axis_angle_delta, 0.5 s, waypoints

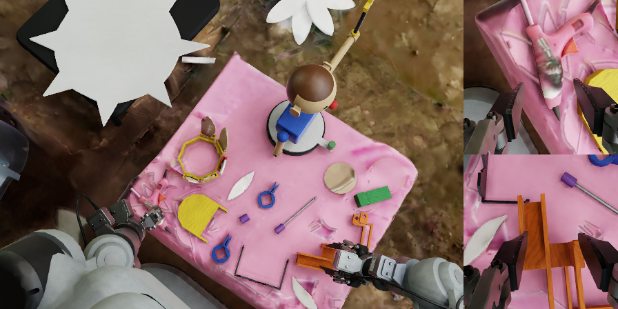R 347 -134 110, -13 51 -85, 92 38 9, 50. L 148 259 63, 35 14 -93, 90 -34 28, 46. Camera 158 -1 1275, 20 16 -97, 64 -77 0

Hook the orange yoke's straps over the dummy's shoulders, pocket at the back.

right position: -1.4 -1.3 -1.0; rotation: -0.33 -0.04 0.94 4.4; gripper: 5.1
left position: 0.0 0.0 0.0; gripper: 4.6
